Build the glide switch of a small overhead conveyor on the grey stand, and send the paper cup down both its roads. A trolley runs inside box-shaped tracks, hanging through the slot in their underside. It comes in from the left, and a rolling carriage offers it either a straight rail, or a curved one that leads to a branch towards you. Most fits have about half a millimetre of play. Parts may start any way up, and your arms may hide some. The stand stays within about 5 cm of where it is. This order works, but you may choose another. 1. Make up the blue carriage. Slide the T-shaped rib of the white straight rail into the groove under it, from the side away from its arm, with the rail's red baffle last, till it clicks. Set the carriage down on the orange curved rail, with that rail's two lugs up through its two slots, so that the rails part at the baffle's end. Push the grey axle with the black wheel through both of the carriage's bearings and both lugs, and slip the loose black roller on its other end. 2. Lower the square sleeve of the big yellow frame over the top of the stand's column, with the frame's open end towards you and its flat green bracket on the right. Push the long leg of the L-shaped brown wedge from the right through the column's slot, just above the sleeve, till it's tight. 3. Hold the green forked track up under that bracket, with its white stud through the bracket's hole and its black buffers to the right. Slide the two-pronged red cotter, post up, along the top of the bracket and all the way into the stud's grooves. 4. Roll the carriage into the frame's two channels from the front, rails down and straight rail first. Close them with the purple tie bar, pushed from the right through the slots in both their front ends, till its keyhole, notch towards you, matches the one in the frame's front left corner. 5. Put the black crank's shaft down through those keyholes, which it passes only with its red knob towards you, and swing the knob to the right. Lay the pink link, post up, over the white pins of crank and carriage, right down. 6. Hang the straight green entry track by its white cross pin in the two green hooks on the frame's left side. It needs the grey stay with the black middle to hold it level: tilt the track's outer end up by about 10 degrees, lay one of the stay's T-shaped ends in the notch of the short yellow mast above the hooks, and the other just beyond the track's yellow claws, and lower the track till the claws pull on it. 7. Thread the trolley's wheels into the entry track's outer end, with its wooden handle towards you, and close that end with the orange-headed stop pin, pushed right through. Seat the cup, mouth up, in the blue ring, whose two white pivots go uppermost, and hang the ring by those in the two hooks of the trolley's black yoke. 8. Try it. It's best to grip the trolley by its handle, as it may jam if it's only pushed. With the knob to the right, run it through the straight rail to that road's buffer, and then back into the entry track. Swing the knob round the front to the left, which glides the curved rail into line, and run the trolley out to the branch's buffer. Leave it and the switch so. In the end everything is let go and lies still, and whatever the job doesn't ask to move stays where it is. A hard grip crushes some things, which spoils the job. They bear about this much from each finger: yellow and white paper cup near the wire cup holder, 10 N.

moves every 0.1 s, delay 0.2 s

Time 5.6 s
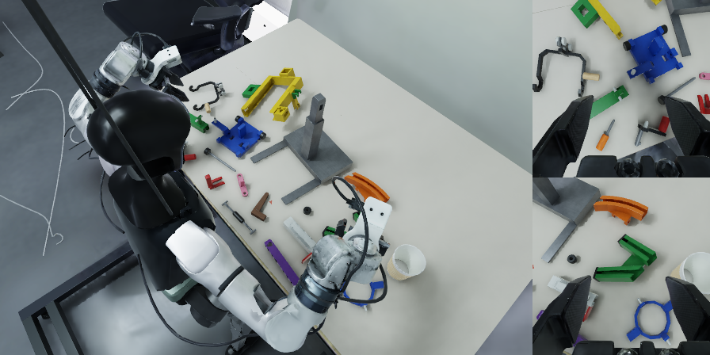C559 R548664322527573563591502458066e511646271 L446667419560579516536491407066e396647384

R460512553498485508500
R458511555499485510500
R459508556500485509500
R460507555500485508500
R461506554499485506500
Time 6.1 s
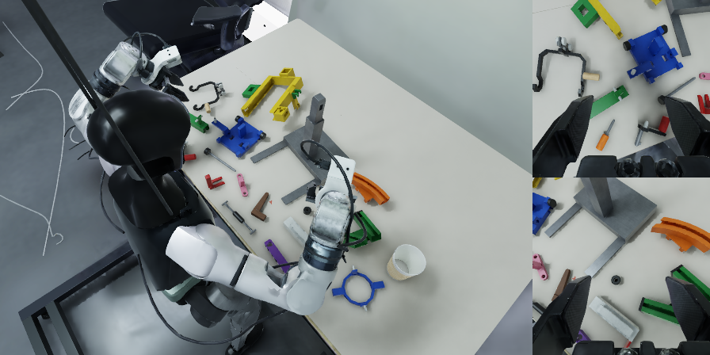C559 R533666347507574567597510478066e518647286 L446667419560579516536491407066e396647384

R462504554499485505500
R464503555499485504500e500489543
R464504556500485504500e497486543
R466504555500486503500
R463506554500487504500
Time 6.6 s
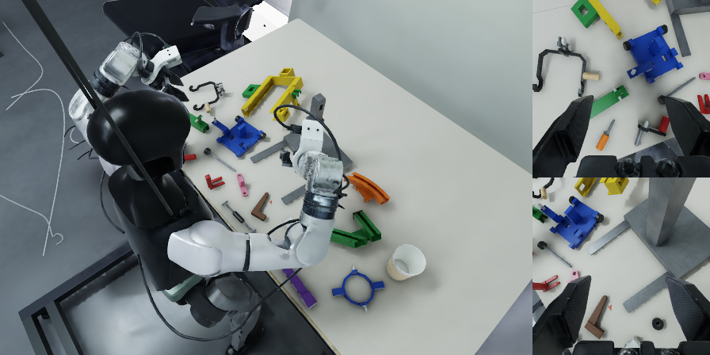C559 R518667371487573567599517500066e519646307 L446667419560579516536491407066e396647384

R467502552501488503500
R467502551500488503500
R467502551500488503500
R473504540500489501500
R483505527499492499500
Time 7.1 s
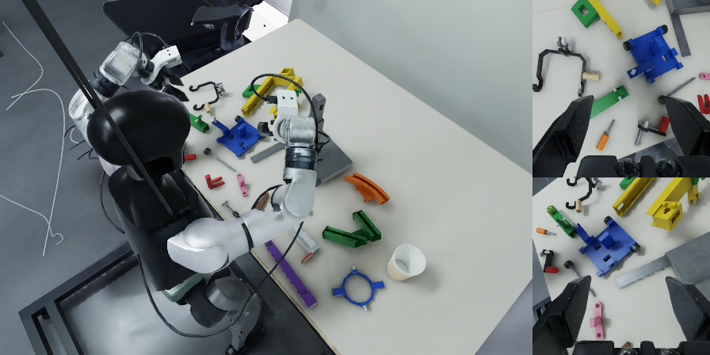C559 R501668394468571563595525519066e512640324 L446667419560579516536491407066e396647384

R493502513500495497500
R495500506500497497500
R497498502501498498500
R495498502
R495497502
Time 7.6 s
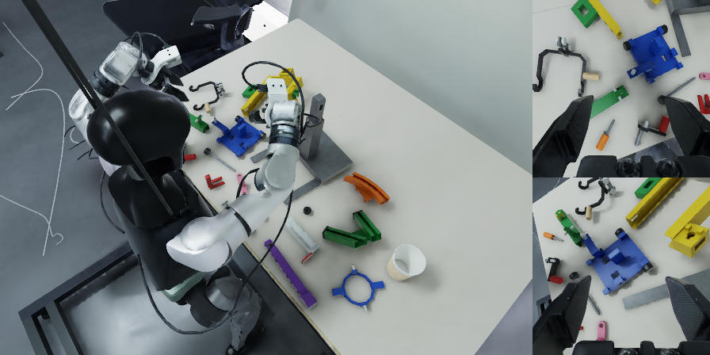C559 R498670400465571561594525524066e505637333 L446667419560579516536491407066e396647384

R495497502500498498500
R495497502
R497498501
R498500500
hold
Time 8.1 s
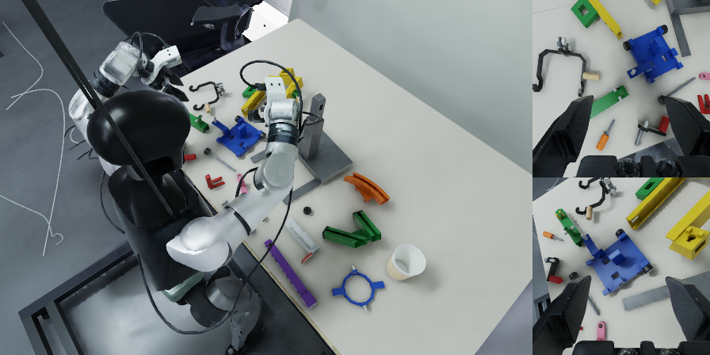C559 R498670401466572560594523525066e505637333 L446667419560579516536491407066e396647384

hold
R498502504506495497500
R497504507512491494500
R491509508520484491500
R485510508524479489500
R481507506523479490500
R481503503519482493500
